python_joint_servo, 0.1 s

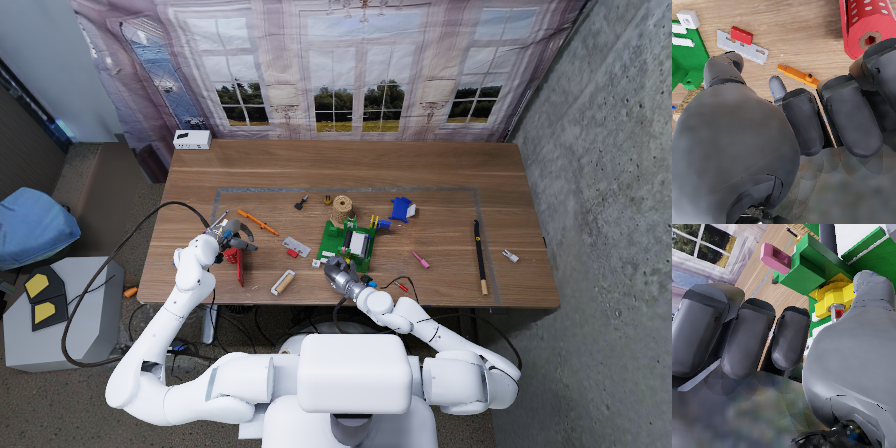R joints -54 -44 -45 -135 -141 34 18, 444 2 88, 94 -18 -28, -20 -98 -3, 53, tips -72 -129 235, -68 -192 235, -26 -135 139, -12 -144 129, 5 -151 122. L joints 75 60 -18 -134 10 43 -45, 449 292 181, -17 -40 -90, 82 45 -36, 32, tips -69 148 218, -70 190 219, -32 147 125, -13 153 117, 9 153 118. Camera -107 31 1335, 48 0 -88, 1 -100 1
right.servo_j([-0.942, -0.763, -0.789, -2.365, -2.464, 0.602, 0.312])
right.gripper.move(0.053)
right.move_thumb(-0.072, -0.129, 0.235)
right.move_index(-0.068, -0.192, 0.235)
right.move_middle(-0.026, -0.135, 0.139)
right.move_ring(-0.012, -0.144, 0.129)
right.move_little(0.005, -0.151, 0.122)
left.servo_j([1.313, 1.053, -0.309, -2.337, 0.169, 0.758, -0.789])
left.gripper.move(0.032)
left.move_thumb(-0.069, 0.148, 0.218)
left.move_index(-0.070, 0.190, 0.219)
left.move_middle(-0.032, 0.147, 0.125)
left.move_ring(-0.013, 0.153, 0.117)
left.move_little(0.009, 0.153, 0.118)

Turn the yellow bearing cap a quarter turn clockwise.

right.servo_j([-0.930, -0.745, -0.794, -2.372, -2.457, 0.627, 0.320])
right.gripper.move(0.056)
left.gripper.move(0.031)
